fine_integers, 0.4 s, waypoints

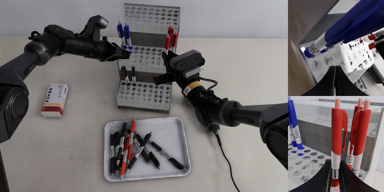R 491 -36 179, 87 49 -8, 49 -87 0, 10. L 505 96 165, 30 -78 -55, -53 -62 58, 0. Camera 12 5 718, 52 4 -85, 4 -100 -2
49144,-3598,17903,-20165,-5318,-18572,959,50451,9592,16477,21820,-4686,6623,0

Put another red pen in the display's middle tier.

49053,-3616,17677,-20255,-5310,-18452,2459,50368,9759,15601,22044,-4637,6359,0
